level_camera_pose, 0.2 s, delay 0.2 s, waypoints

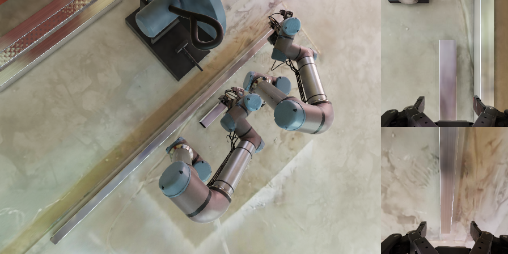R 789 1130 558, 35 88 32, -68 0 73, 80. L 479 1149 106, 0 100 0, -69 0 73, 87. Camera 1287, 23 97 0, 97 -23 0
R697783389535588532432500573080 L620787276500600500431500573087

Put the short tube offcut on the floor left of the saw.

R697783390534588532432500573080 L616811274500600500431500572073
